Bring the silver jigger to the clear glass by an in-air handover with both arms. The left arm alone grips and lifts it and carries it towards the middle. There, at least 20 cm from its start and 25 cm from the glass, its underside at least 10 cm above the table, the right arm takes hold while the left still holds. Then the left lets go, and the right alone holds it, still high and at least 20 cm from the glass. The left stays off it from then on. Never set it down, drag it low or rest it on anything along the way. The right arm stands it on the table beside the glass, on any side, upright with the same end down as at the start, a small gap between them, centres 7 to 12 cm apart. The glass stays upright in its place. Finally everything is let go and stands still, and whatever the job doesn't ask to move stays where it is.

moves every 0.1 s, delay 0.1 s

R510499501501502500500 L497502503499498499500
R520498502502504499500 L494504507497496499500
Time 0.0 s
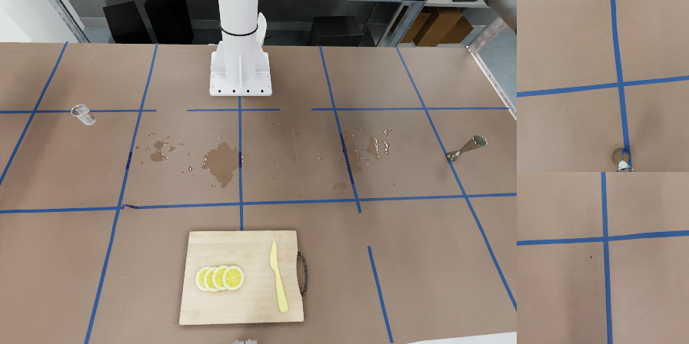C565 R289625328509599492400509502088 L700618335501600490400501504087

R541496504504508499500 L488507514494493497500
R558495506505512498500 L483510521491490496500
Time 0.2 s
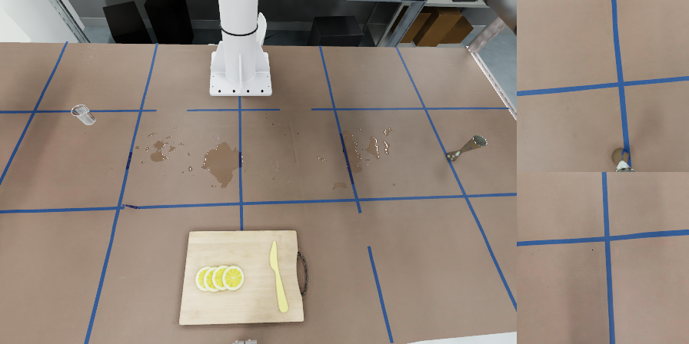C565 R291625328509599493401510504088 L700618335502599489400502503087

R579493508507516498500 L477514528488486495500
R594492510508519497500 L473517533486483494500
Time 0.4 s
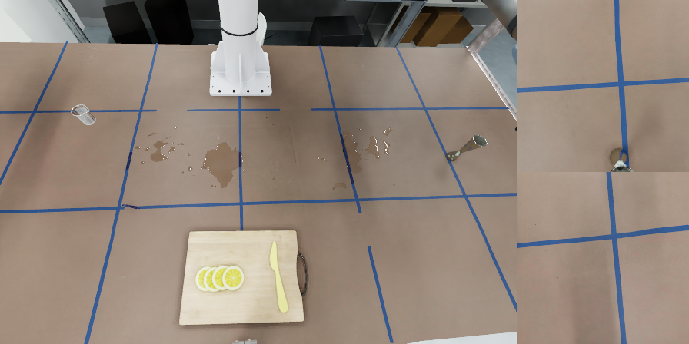C565 R297624329510599494401510509088 L698619338504599486400503499087

R605491511509521497500 L470519537484481493500
R612490512510522497500 L468519539483480493500
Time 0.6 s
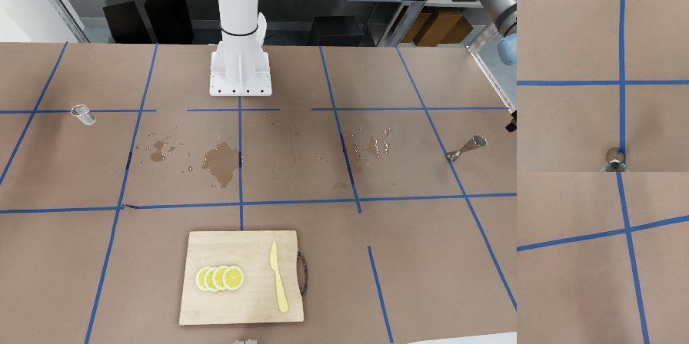C565 R308623330510599497402511517088 L695622342507598481401506492087

R616489511510522497500 L467520540482479493500
R617489512510523497500 L467520540482479493500
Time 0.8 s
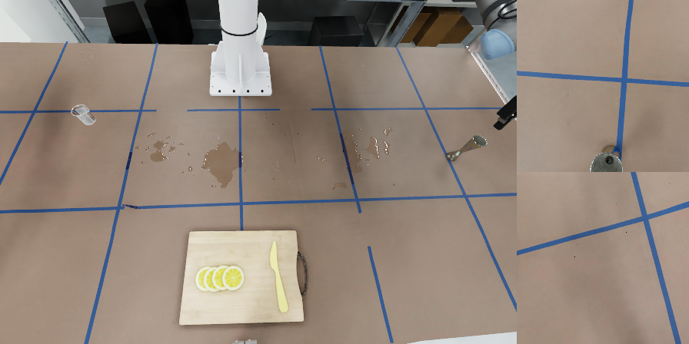C565 R321622331511599500404511526088 L692624346513596476402508483087

R618489512510523497500 L467521540482479493495
R618489513510523496500 L467521540482479493495
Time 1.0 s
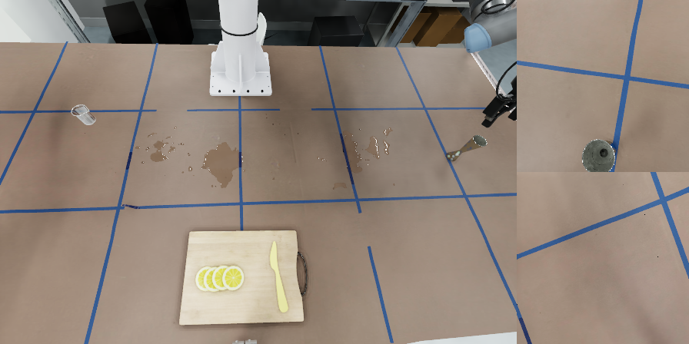C565 R335621332513599503407511535088 L688627351518594470404510474087

R618489513510523496493 L468523540482479493492
R618489513510523496493 L468524539481479493490
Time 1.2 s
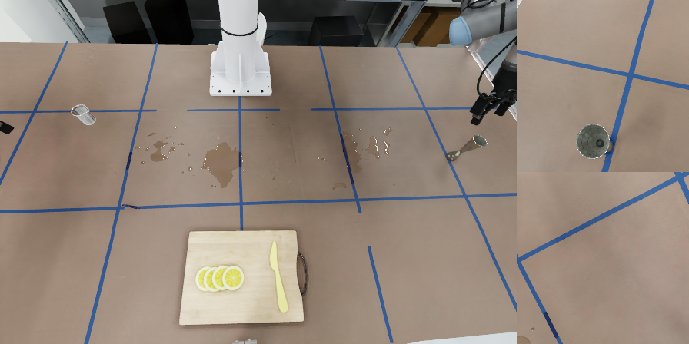C565 R349619333515599505411511545088 L684630356524591466407511464086

R618489513510523496489 L470525539481479493490
R618489513510523497489 L471527538481480493493
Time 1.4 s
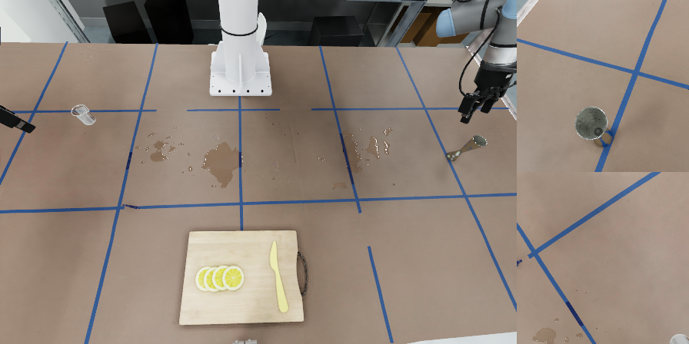C565 R363618335517598508416510554086 L680634361531587462411511455082

R618489513511523497490 L473530537481480493490
R618489513511523497493 L475533536482480493493
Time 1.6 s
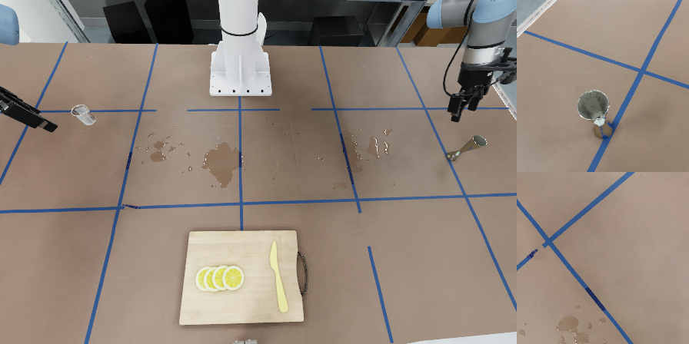C565 R377617336519598510422509562080 L677637366537583458416510446077

R618488513511523496494 L482538531482480493493
R619488513510524496495 L488543526482480492494
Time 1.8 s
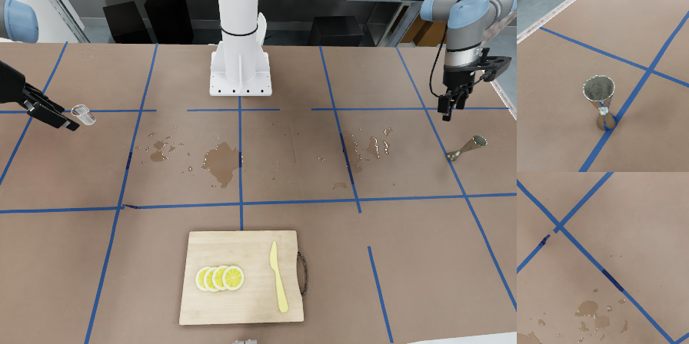C565 R391616337522597513429507570076 L674641370543578456422509438074

R609489512509522497500 L499541515483482493495
R599490511509520497500 L506538505484484494500
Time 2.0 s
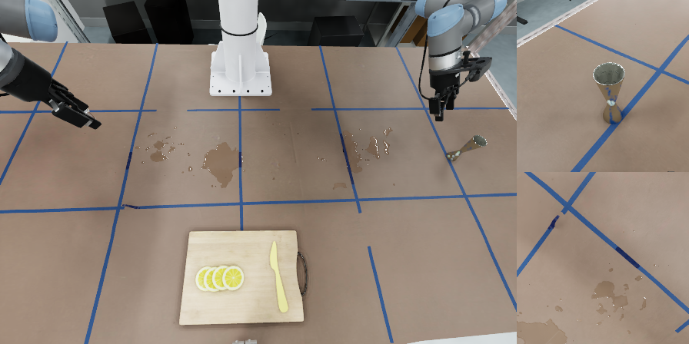C565 R405614338524596514436505577073 L673646374550574454428506431071

R578493508507515498500 L509529499488487495500
R560494506505512498500 L510522495491490496500
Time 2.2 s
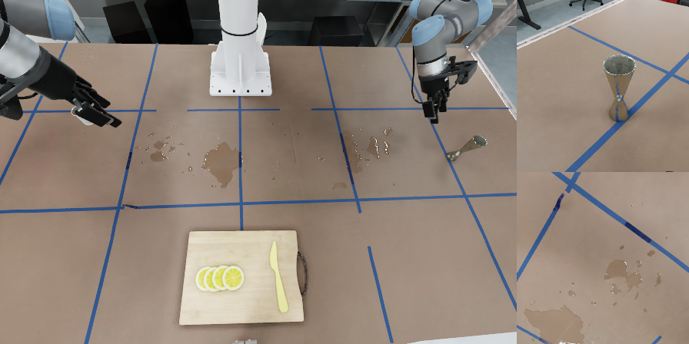C565 R418613340527595516443503582072 L673651375555569453433503426069

R539497504504507499500 L507514495494493497500
R524498503502504499500 L505508496496496498500
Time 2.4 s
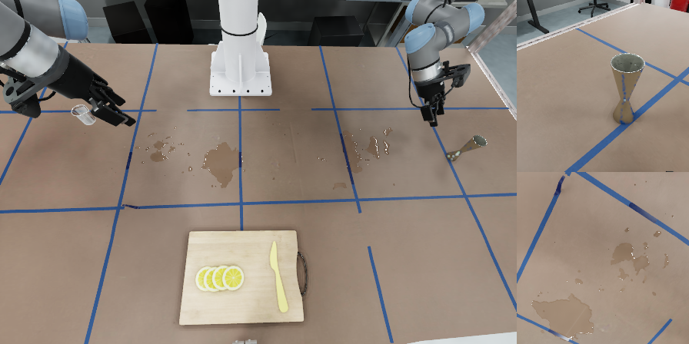C565 R425612340529594517448501585072 L675654374559566453436501423069

R513499502 L502504498498498499500
R507500501 L501502499
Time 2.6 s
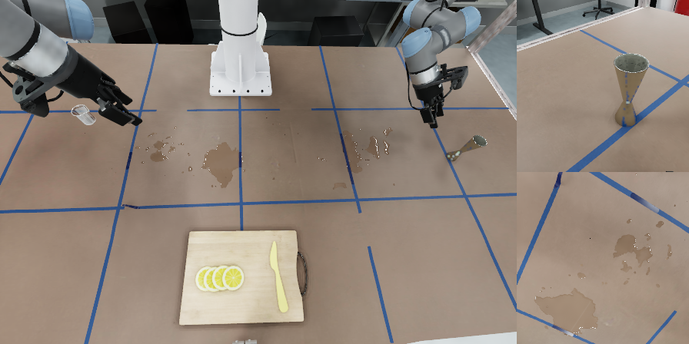C565 R429612341529594517449500586072 L675655374560565453438501421069

R504500501
R502500500
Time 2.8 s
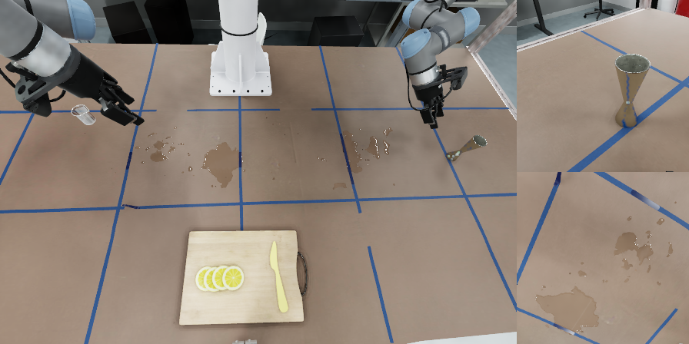C565 R430612341530594517450500586072 L676655374561564453438500421069

hold
hold
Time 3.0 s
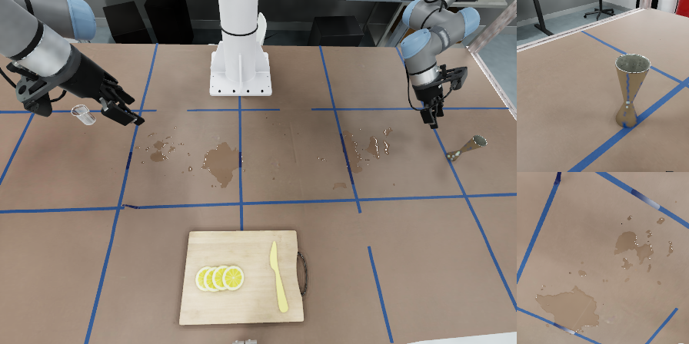C565 R430612341530594517450500587072 L676655374561564453439500421069

hold
L504501491
L509502483
L520505470
L529509460
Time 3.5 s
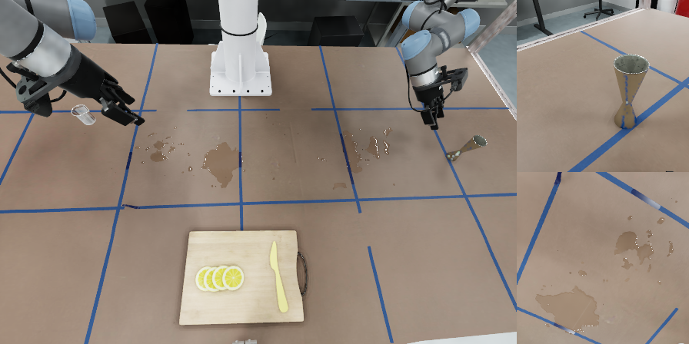C565 R430612341530594517450500587072 L676656372561564453438500421069

L538514455
L543518452
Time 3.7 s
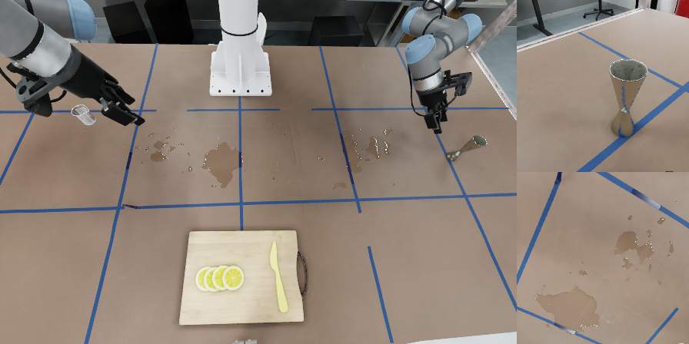C565 R430612341530594517450500586072 L679657368561564453438500421069

L547522453
L550524454
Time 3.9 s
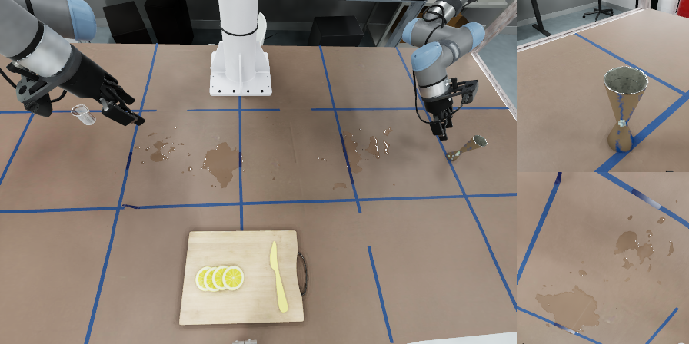C565 R430612341530594517450500586072 L684659362561564453439500421069

L546523461
L541521466
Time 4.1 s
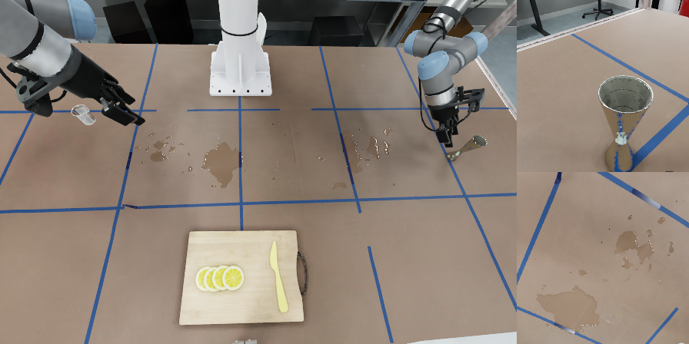C565 R430612341530594517450500586072 L690662356561564453439500421069

L531516475500500500481
L524512481500500500481
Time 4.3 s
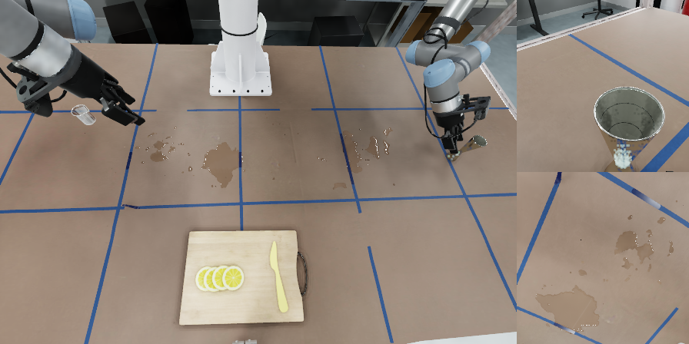C565 R430612341530594517450500586072 L695665352561564453438500421069

L515508488500500500460
L510504493500500500460
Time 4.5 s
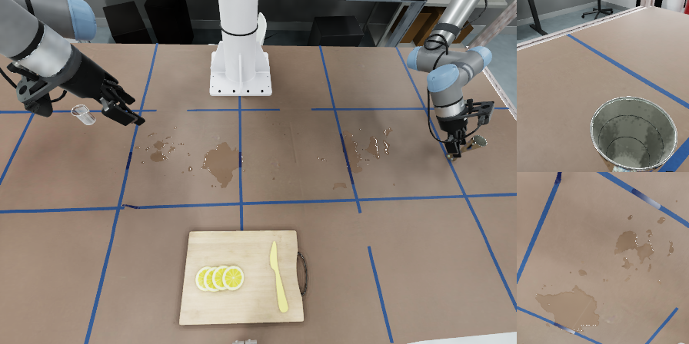C565 R430612341530594517450500586072 L698666350561564453438500421065

L505502496500500500460
L503501498500500500460
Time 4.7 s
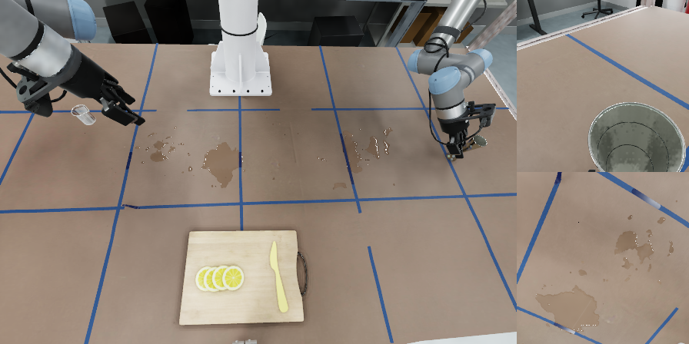C565 R430612341530594517450500586072 L700667349561564453438500421045

L502500499500500500460
L501500499500500500471
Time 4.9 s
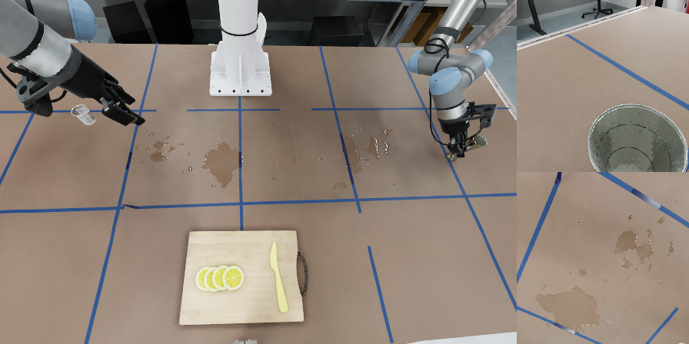C565 R430612341530594517450500586072 L700667348561564453438500421027

L501494500500500500475
L501489500500500500479
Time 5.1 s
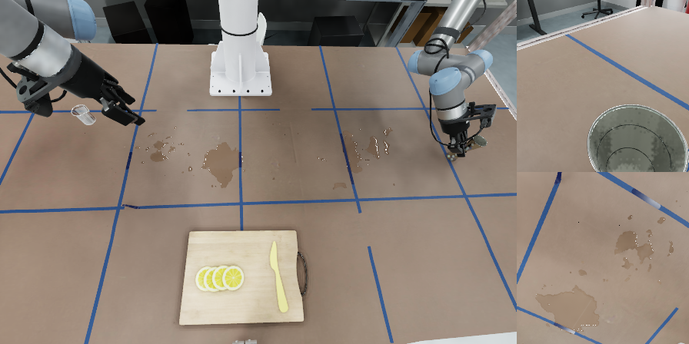C565 R430612341530594517450500586072 L700667348561564453438500421021

L501473500500500500479
L502457501500500500479
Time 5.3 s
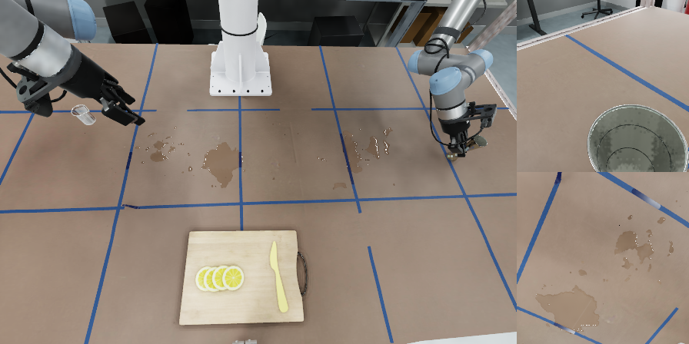C565 R430612341530594517450500586072 L700666348560564453438500421021

L502439501
L502426501
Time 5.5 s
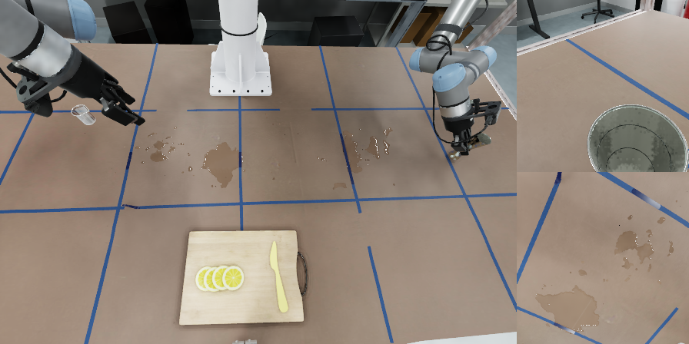C565 R430612341530594517450500586072 L700662348560564453438500421021

L502431501
L501439501
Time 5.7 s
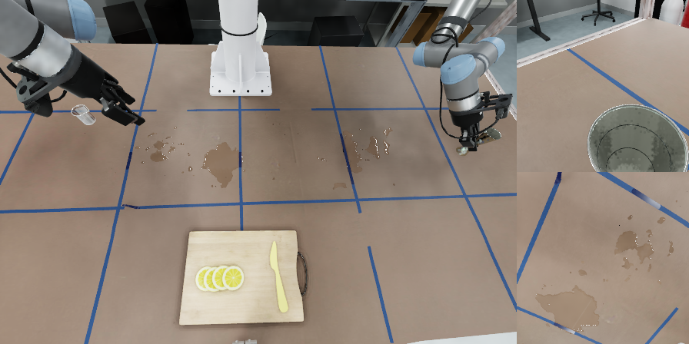C565 R430612341530594517450500586072 L700654348560564453438500421021

L501458501
L501473502
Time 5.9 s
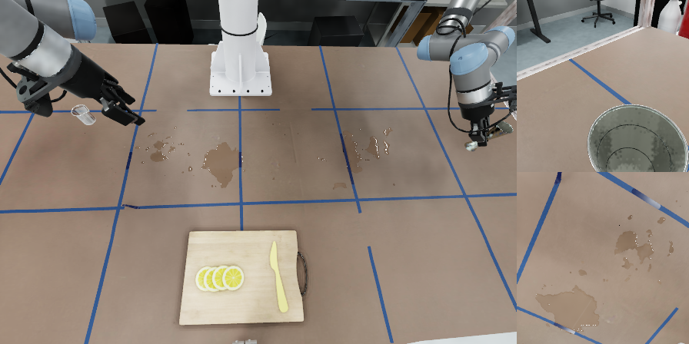C565 R430612341530594517450500586072 L700646348560564453438500421021

L501485502
L501492502
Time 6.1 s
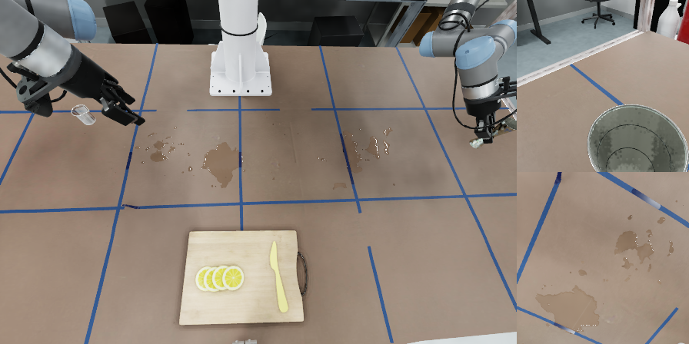C565 R430612341530594517450500586072 L700642348560564453438500421021

L501496501
L502498501
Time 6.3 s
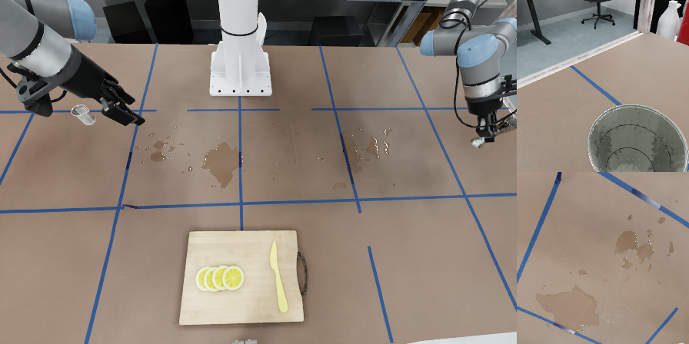C565 R430612341530594517450500586072 L700641348560564453438500421021

L502499501
hold
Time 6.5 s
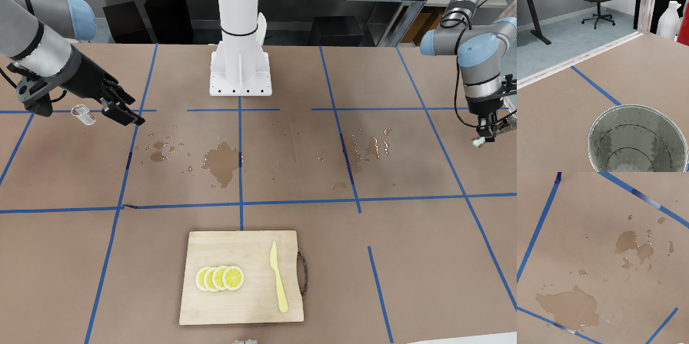C565 R430612341530594517450500586072 L700641348560564453438500421021

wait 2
R503500500 L491498500500503500490
R506499501 L481497499500505500490
R512499501 L459495499500511500490
R518498501 L441494498500516500490
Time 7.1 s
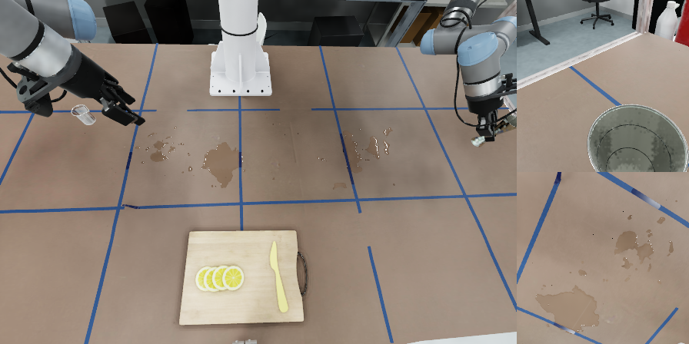C565 R430612341530594517450500586072 L699641348560564452437500422021

R523497502 L421493497500522500490
R527498502 L405492497500526500490
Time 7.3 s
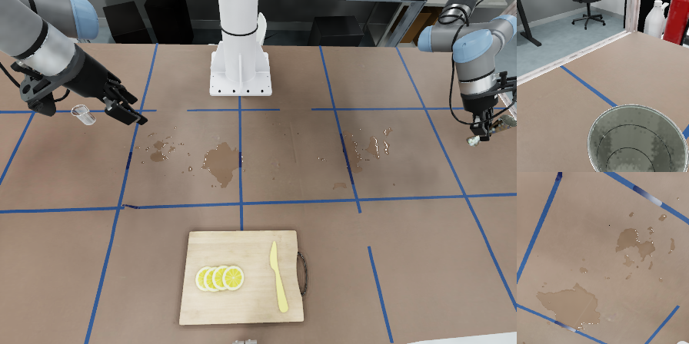C565 R432612341530594517450500586072 L692640348557564448432500426021

R530497502 L394491497500529500490
R532497502 L387491497500531500490
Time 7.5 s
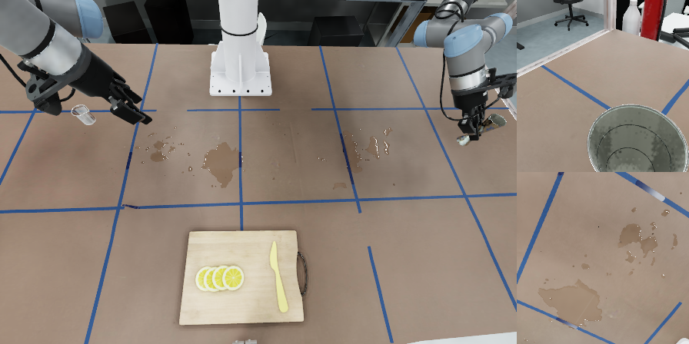C565 R435611341530594517450500586072 L682639347551564443425500434021

R534497502 L384492498500532500490
R534497502 L383492498500533500490
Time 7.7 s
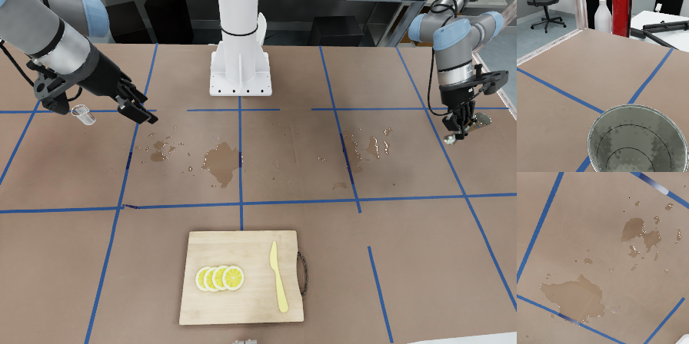C565 R439611342530594517450500586072 L668638347543564437417500444021

R534497502 L382493498500533500490
R534497502 L381493498500533501490
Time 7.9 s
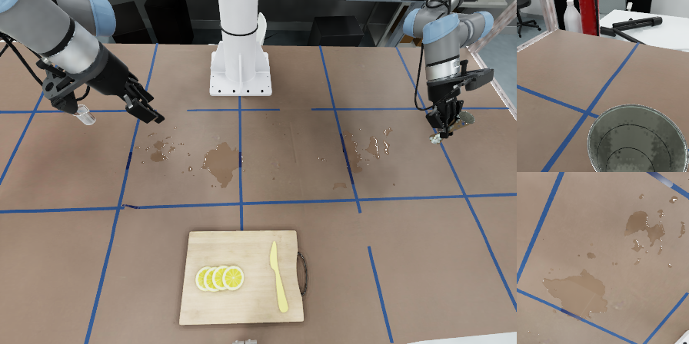C565 R443611342530594517450500586072 L655637347534564431410501456021

R534497502 L380494498500533501490
R534497502 L380494498500532501490
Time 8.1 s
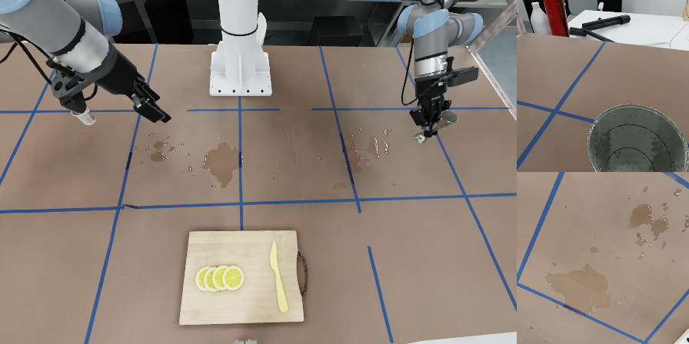C565 R447610342530594517450500586072 L641636347524564427405501469021

R534497503 L380495498500532501490
R534497503 L380495498500532500490
